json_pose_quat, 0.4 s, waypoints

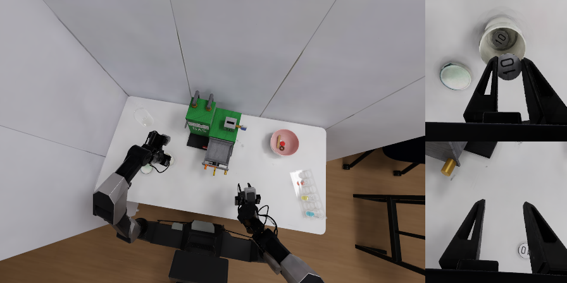R 280 -153 136, 81 18 -56, 23 -97 1, 38. L 353 244 109, 16 -4 -99, -23 -97 0, 27. Camera 235 -16 952, 27 4 -96, 16 -99 0
{"right": {"position": [0.280, -0.153, 0.136], "rotation": [0.049, -0.878, -0.104, -0.465], "gripper": 0.038}, "left": {"position": [0.353, 0.244, 0.109], "rotation": [0.012, 0.989, -0.117, 0.084], "gripper": 0.027}}

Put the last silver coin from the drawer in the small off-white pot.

{"right": {"rotation": [0.049, -0.877, -0.104, -0.465]}, "left": {"position": [0.355, 0.250, 0.104], "rotation": [0.008, 0.990, -0.114, 0.083], "gripper": 0.015}}
